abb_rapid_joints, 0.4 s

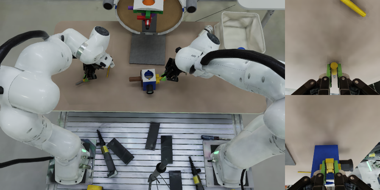R joints 44 -14 -8 -147 44 142 87, 352 -70 91, -6 50 -86, -99 -11 1, 15. L joints -21 -3 3 -141 20 118 31, 380 347 20, -20 37 -91, -89 -46 0, 13. Camera -245 18 1165, 42 2 -91, 2 -100 -1
T_ROB_R: MoveAbsJ [44.0,-13.5,-7.9,-147.3,44.1,141.9,86.8], vmax, fine, tool0;
T_ROB_R: g_MoveTo 15.2;
T_ROB_L: MoveAbsJ [-21.0,-3.4,2.6,-141.4,19.7,117.7,31.0], vmax, fine, tool0;
T_ROB_L: g_MoveTo 13.5;

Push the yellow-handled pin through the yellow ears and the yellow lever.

T_ROB_R: g_MoveTo 0.0;
T_ROB_L: MoveAbsJ [-25.8,-12.6,-1.5,-145.5,21.7,116.7,36.1], vmax, fine, tool0;
T_ROB_L: g_MoveTo 0.1;
